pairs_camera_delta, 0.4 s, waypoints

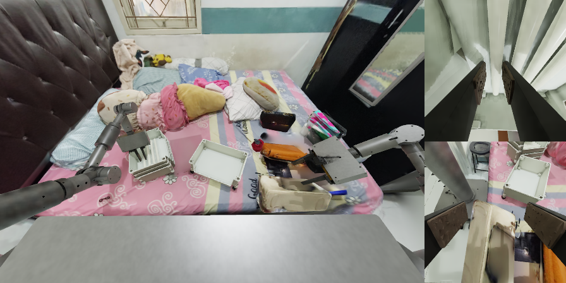R 350 121 542, -71 48 51, -4 -76 65, 78. L -420 100 826, 19 88 44, 92 -31 23, 22. Base. Head 0 49. Camera 774, 0 -66 -75

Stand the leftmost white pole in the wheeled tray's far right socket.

R: rotation rx=-0.1 ry=+0.1 rz=+0.1 | L: position x=+0 y=+3 z=+3 rotation rx=+0.2 ry=+0.1 rz=+0.0 grip=+1 | base forward=+0 left=+0 turn_left=+0.0
